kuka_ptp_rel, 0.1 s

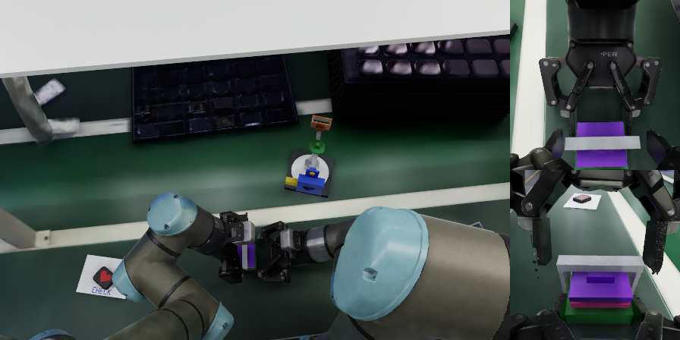R joints 69 -76 155 -148 -39 64, 320 -17 17, 8 81 -59, 100 -9 1, 67. L joints 43 -87 143 -164 -108 -134, 318 -3 65, -4 -42 -91, -100 9 0, 88. Camera 72 2 1024, 43 -5 -90, -11 -99 0

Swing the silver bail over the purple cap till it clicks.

R: GRIP(58.1)
L: PTP_REL {A1 0.39, A2 -1.11, A3 -0.32, A4 1.49, A5 -0.12, A6 0.38}
